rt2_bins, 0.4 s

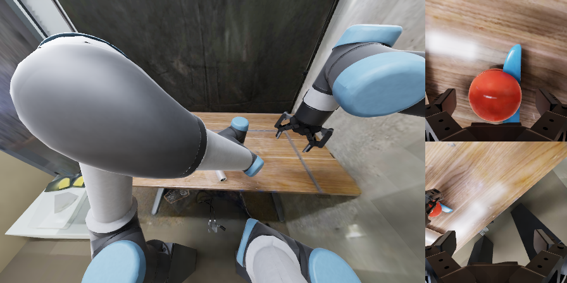R 340 -250 322, 1 0 -100, -67 -74 -1, 85. L 456 -82 29, 0 1 -100, 26 -97 0, 85. Camera 40 22 636, 69 2 -72, 3 -100 0

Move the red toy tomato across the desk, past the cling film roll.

0 140 132 122 128 128 135 0 128 128 132 128 128 128 120
